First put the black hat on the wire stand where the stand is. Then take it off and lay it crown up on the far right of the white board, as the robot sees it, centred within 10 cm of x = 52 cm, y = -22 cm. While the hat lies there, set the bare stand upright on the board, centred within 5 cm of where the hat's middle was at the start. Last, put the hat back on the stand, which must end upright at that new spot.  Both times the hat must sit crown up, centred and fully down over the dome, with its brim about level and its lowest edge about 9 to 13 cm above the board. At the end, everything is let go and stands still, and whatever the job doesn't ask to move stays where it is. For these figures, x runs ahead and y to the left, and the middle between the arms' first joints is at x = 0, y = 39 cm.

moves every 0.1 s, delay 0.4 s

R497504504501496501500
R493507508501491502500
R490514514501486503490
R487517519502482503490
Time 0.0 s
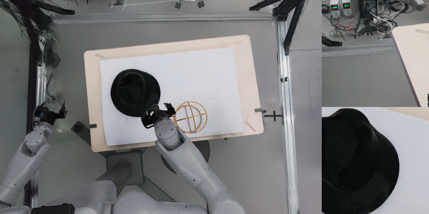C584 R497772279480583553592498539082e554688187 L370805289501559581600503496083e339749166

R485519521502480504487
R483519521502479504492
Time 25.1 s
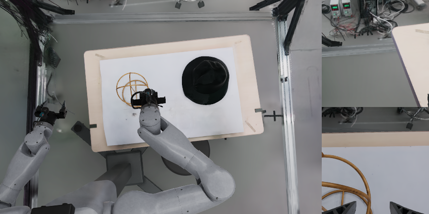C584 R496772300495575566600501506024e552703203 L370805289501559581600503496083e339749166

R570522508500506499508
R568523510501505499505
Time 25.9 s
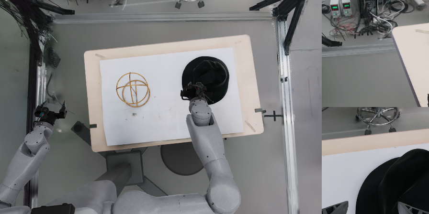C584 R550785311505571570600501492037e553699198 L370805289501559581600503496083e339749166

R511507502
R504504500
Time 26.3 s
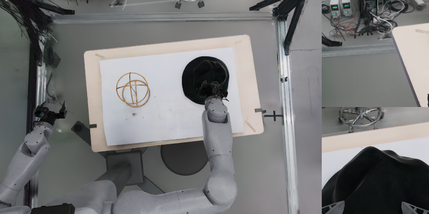C584 R565791313508570571599500489041e552704202 L370805289501559581600503496083e339749166

hold
R501508506
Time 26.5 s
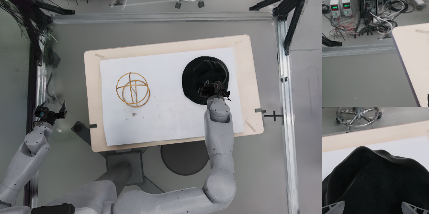C584 R566792313508570570599500488041e552705202 L370805289501559581600503496083e339749166

R502514513
R501524523
R501530530
R499530530
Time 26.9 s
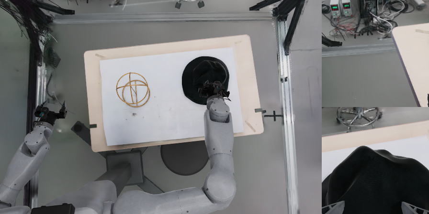C584 R567793314509570570599500488041e551706204 L370805289501559581600503496083e339749166

R498526527
R498519520
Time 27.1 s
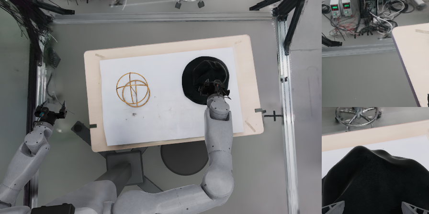C584 R568797318509570570599499488041e549711208 L370805289501559581600503496083e339749166

R498514515
R499507509500501500460
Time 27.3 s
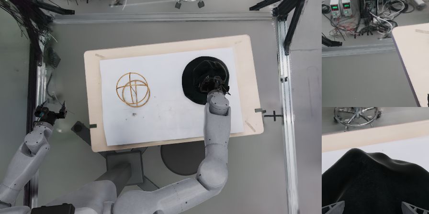C584 R569803324509571570599500488041e545717214 L370805289501559581600503496083e339749166

R499502504500501500460
R499499501500501500473
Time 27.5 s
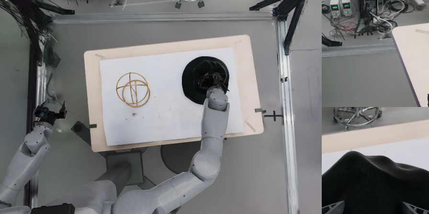C584 R569808328508571570599500488041e541722219 L370805289501559581600503496083e339749166

R500499500500500500486
R500499501500500500487
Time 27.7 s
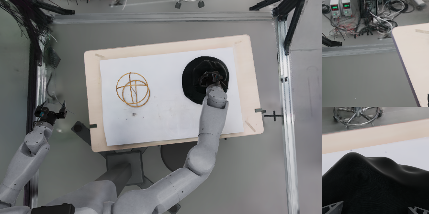C584 R569810329509571570599500488027e538724222 L370805289501559581600503496083e339749166

R501499501500500500487
hold
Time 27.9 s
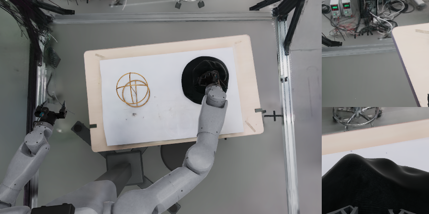C584 R568810330509571570599500487014e538724222 L370805289501559581600503496083e339749166

hold
hold
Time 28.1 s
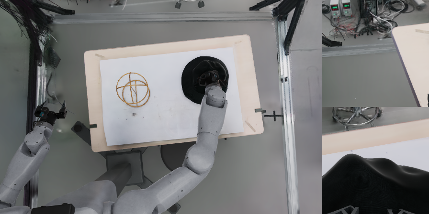C584 R568810330509571570599500487014e538724222 L370805289501559581600503496083e339749166

hold
R500489500
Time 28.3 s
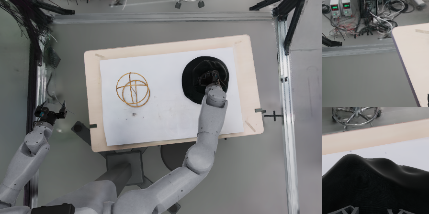C584 R569809330509571570599500487014e538724222 L370805289501559581600503496083e339749166

R500479500
R496460499
R491446498
R482438497502498500490
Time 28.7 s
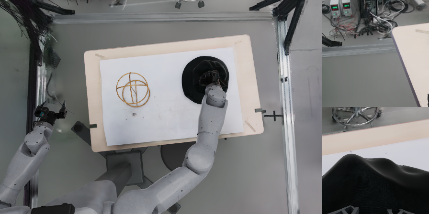C584 R568809329509571570599500488014e539723221 L370805289501559581600503496083e339749166

R477438496502497500490
R473438495501497500490
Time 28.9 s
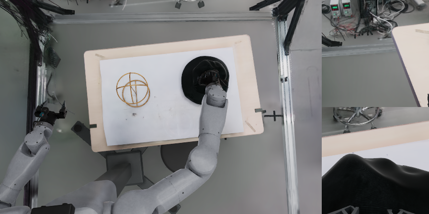C584 R567805329509572569599499488014e541720219 L370805289501559581600503496083e339749166

R473438495501497500490
R470438496502497500490
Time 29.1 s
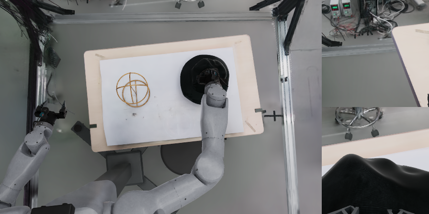C584 R563791328509571569599500488014e546713213 L370805289501559581600503496083e339749166

R468440495502497500490
R461445494502497500490
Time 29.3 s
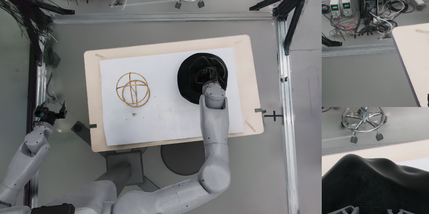C584 R558780327507572569600500490014e550707209 L370805289501559581600503496083e339749166

R458449493502497500490
R450457491501496500490
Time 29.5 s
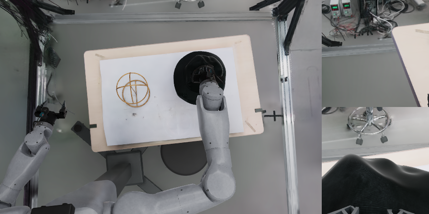C584 R552769325506572569600500492014e551703205 L370805289501559581600503496083e339749166

R447461491501496500490
R441470490501495500490
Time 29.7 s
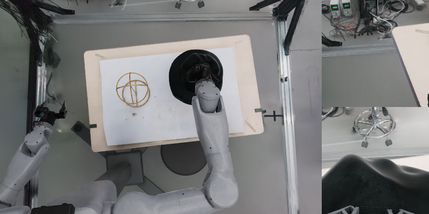C584 R544758324505571570600500494014e552700202 L370805289501559581600503496083e339749166

R438476490502494500490
R434485488501494501490
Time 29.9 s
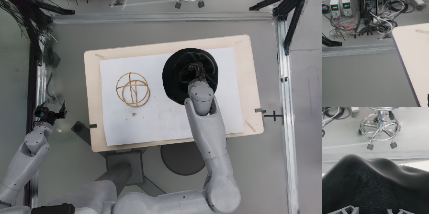C584 R535750322503572570600499496014e553698201 L370805289501559581600503496083e339749166

R435489488501495501490
R433493488501495501490
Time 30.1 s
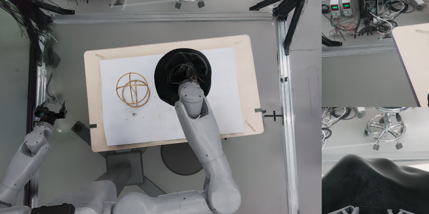C584 R524744319502571570600499498014e553698202 L370805289501559581600503496083e339749166

R431496488501495501490
R431498488501494500490
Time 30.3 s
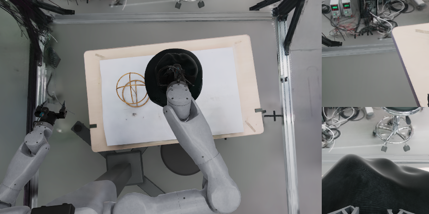C584 R512741317500571570600499501014e552699204 L370805289501559581600503496083e339749166

R432499487500494500490
R439499488500495501490
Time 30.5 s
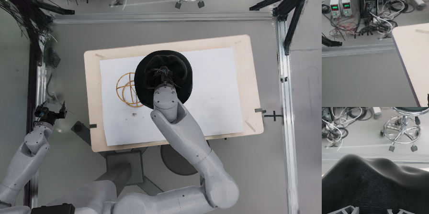C584 R500740314498571570600499503014e550701208 L370805289501559581600503496083e339749166

R447498490501495502490
R462499493500497501490
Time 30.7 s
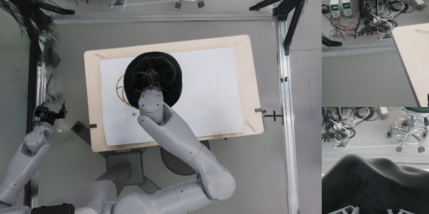C584 R490740312497571571600499505014e549703213 L370805289501559581600503496083e339749166

R473500494
R485499497
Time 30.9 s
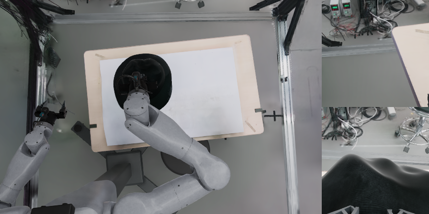C584 R475740309495571570600499508014e544707221 L370805289501559581600503496083e339749166

R494500499e499496502
Re502495499
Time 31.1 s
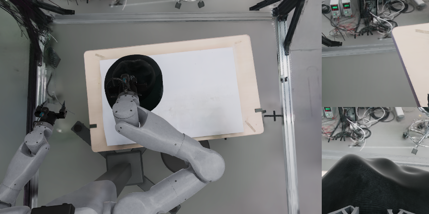C584 R468739308493571570599499510014e541709225 L370805289501559581600503496083e339749166

hold
hold
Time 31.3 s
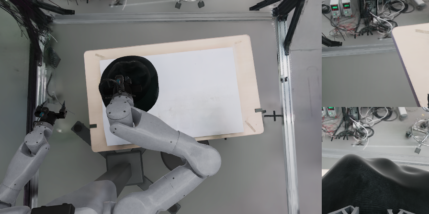C584 R465739307493571570599499511014e539709227 L370805289501559581600503496083e339749166

hold
hold
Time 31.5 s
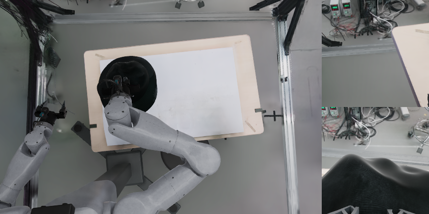C584 R464740307492571570599499511014e539709228 L370805289501559581600503496083e339749166

R500510499
R500520499
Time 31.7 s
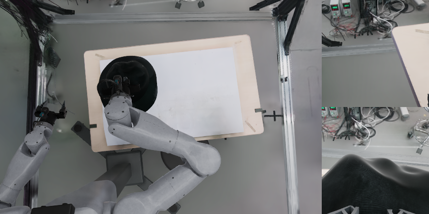C584 R464739307492571570599499511014e539709228 L370805289501559581600503496083e339749166

R500539498
R500551498
R501557496
R501555496
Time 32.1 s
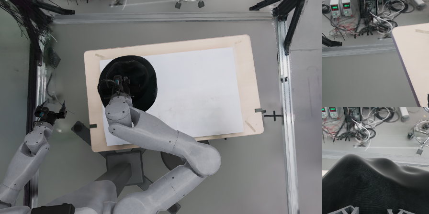C584 R464741307492570571599500511014e539709228 L370805289501559581600503496083e339749166

R500550496
R500545496
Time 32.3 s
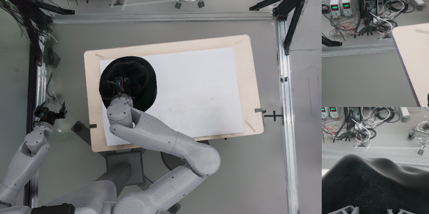C584 R464751308492570571599500511014e539712226 L370805289501559581600503496083e339749166

R500534498
R500527498
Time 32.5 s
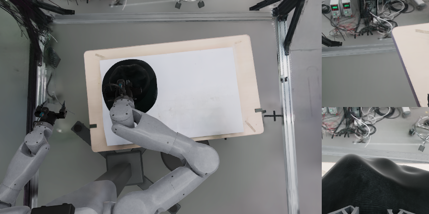C584 R464762307492570571599500511014e539715225 L370805289501559581600503496083e339749166

R499521499
R499519498
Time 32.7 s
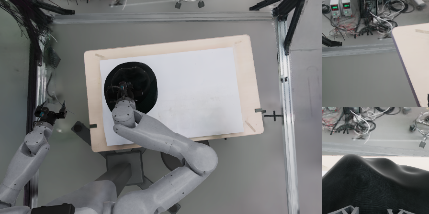C584 R464770307492570571599500511014e539718225 L370805289501559581600503496083e339749166

R499511499
R499505499
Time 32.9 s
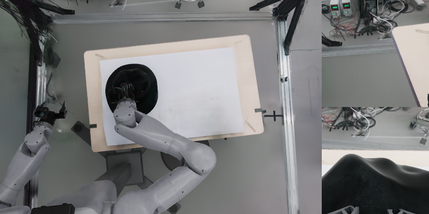C584 R464775307492570571599500511014e538719224 L370805289501559581600503496083e339749166

R500504499
R500503498
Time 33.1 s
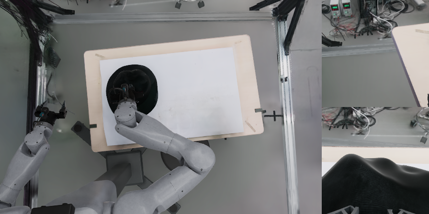C584 R464779307492570571599500511014e538720224 L370805289501559581600503496083e339749166

R500503498
R500503499
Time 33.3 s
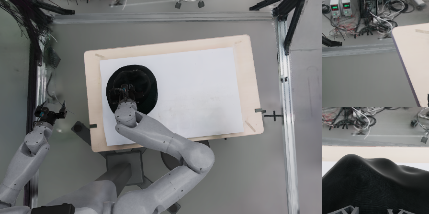C584 R464779307492570571599500511014e538721225 L370805289501559581600503496083e339749166

R500502499
R500502499
R500502499500499500520
R500502499500499500520
R501501499500500500515
R501497502
R500497501
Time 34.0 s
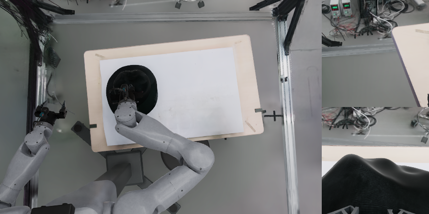C584 R464780307492570571599500512017e538721224 L370805289501559581600503496083e339749166

R500498501
R500498501
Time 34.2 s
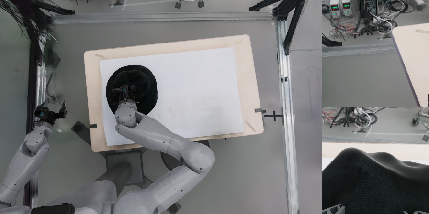C584 R464781306492571570599500512031e538721224 L370805289501559581600503496083e339749166

R500490497
R500483493
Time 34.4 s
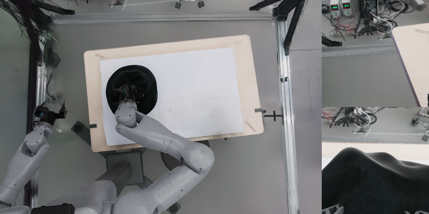C584 R464781306492571570599500511032e538721224 L370805289501559581600503496083e339749166

R501470487
R502460483
R502451484
R502448486
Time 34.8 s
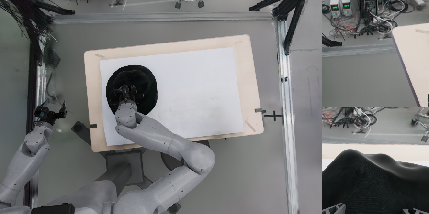C584 R464778305492571570599500511032e539719223 L370805289501559581600503496083e339749166

R501452491501500500509
R500458495501499500509
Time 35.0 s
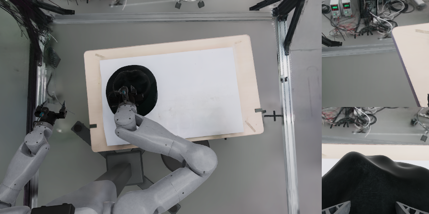C584 R465770301492571570599500511032e541717222 L370805289501559581600503496083e339749166

R500470498502499500507
R501478500
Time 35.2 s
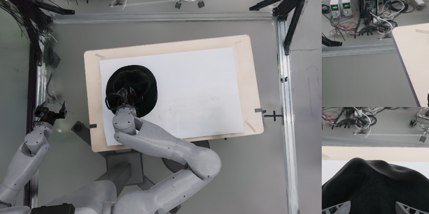C584 R465761298492571569599500511032e542713221 L370805289501559581600503496083e339749166

R500490499
R500495500
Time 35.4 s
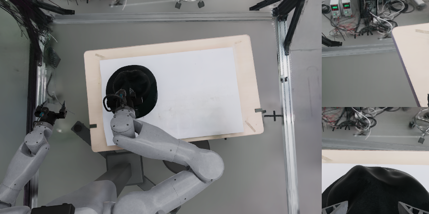C584 R465753296492572569599500512040e543711221 L370805289501559581600503496083e339749166

hold
hold
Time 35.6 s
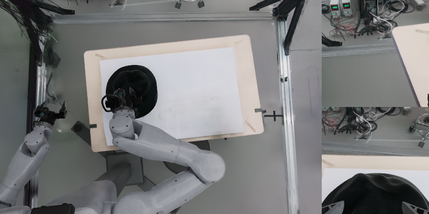C584 R465748296492571570599500512042e544709221 L370805289501559581600503496083e339749166

hold
hold
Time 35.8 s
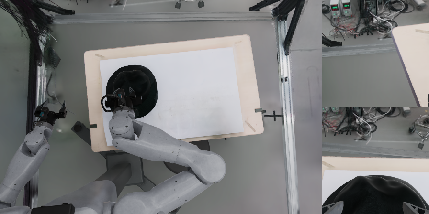C584 R465747296492570571599500512042e544709221 L370805289501559581600503496083e339749166

hold
hold
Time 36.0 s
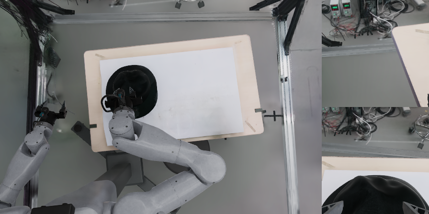C584 R465747296492570571599500512042e544709221 L370805289501559581600503496083e339749166

hold
hold
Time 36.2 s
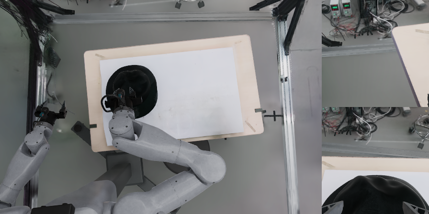C584 R465747296492570571599500512042e544709221 L370805289501559581600503496083e339749166

hold
hold
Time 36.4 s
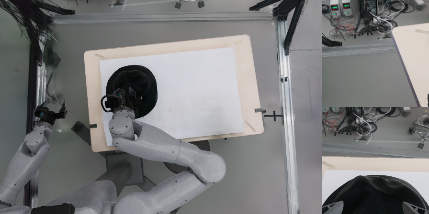C584 R465747296492570571599500512042e544709221 L370805289501559581600503496083e339749166

hold
hold
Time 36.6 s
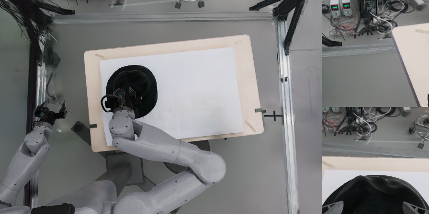C584 R465747296492570571599500512042e544709221 L370805289501559581600503496083e339749166

done
